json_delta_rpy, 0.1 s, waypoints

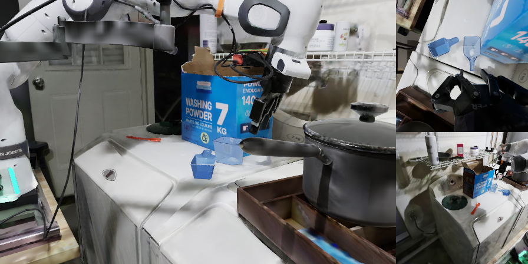R 570 -404 117, -9 31 -94, 92 40 4, 52. Camera -10 -1000 307, 53 81 -24, 84 -55 0

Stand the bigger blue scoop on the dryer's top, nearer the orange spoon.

{"arm": {"position": {"x": 8.5, "y": 3.6, "z": -11.4}, "rotation": {"roll": 2.3, "pitch": -0.8, "yaw": 0.1}}}
